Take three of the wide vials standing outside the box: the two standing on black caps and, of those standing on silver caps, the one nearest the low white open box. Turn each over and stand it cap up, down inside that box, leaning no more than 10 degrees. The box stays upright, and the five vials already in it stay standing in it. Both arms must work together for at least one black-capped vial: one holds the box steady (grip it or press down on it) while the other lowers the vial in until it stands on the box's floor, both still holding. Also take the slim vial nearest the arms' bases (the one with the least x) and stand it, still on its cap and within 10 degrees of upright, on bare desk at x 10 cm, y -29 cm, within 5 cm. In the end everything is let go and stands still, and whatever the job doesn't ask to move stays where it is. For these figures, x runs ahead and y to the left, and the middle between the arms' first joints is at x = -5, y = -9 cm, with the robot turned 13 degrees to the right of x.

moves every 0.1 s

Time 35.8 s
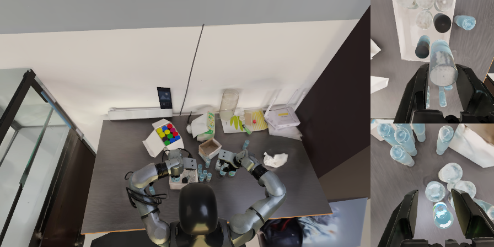C555 R548744353460591514534501594040e581688305 L489730339501600495505495400030e459678313

R503500502 L499499503
R502500501 L500499503
L500499502
hold
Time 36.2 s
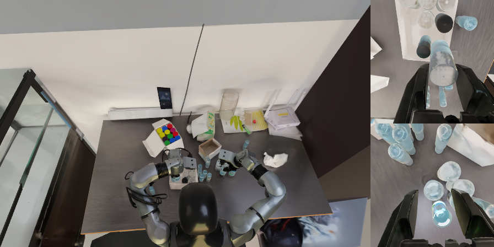C555 R549744353461591514534500594040e581688306 L489730340501600495507495400030e459678313

hold
hold
L500500500500508499490
L500500500500516499490
L500500500500523500490
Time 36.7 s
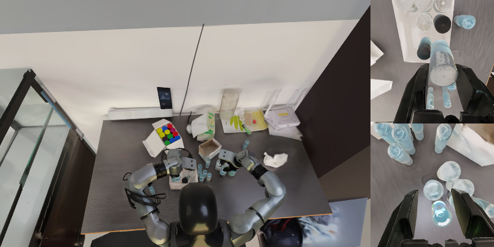C555 R549744353461591514535500594040e581688306 L489730340502600495496495400030e458678312

L501500501501525501490
L500500500501525501490
L500500500501525501490
L500500500501525500490
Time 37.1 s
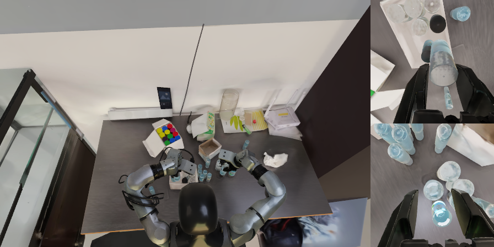C555 R549744353461591514535500594040e581688306 L490730340501600495468496405030e455678310

L501500500501525500490
L500501500500525500490
L500502499500525501490
L499501500500524501490e498497497
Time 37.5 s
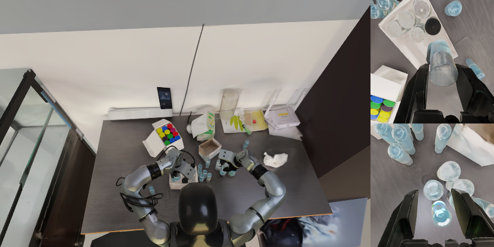C555 R549744353461591514535500594040e581688306 L490729340501600496442497419030e453679310

L500501500500524501490e499497498
L500501500500524500490
L500502500500524500490
L499501500500524500490
